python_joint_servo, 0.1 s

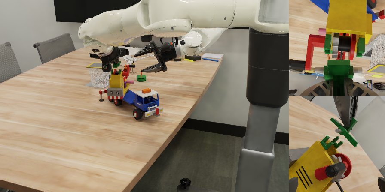R joints -28 -29 -6 -113 25 6 -19, 491 -61 192, 75 61 -26, 59 -43 68, 70. L joints -1 -56 22 -59 102 -9 51, 562 31 222, 16 -80 -57, 96 26 -9, 10. Camera 47 1043 529, 33 -86 -38, -93 -36 -1
right.servo_j([-0.484, -0.509, -0.104, -1.968, 0.431, 0.105, -0.329])
right.gripper.move(0.070)
left.servo_j([-0.021, -0.984, 0.382, -1.038, 1.784, -0.158, 0.887])
left.gripper.move(0.010)

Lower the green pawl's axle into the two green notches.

left.servo_j([0.001, -1.048, 0.380, -0.903, 1.755, -0.196, 1.002])
left.gripper.move(0.000)
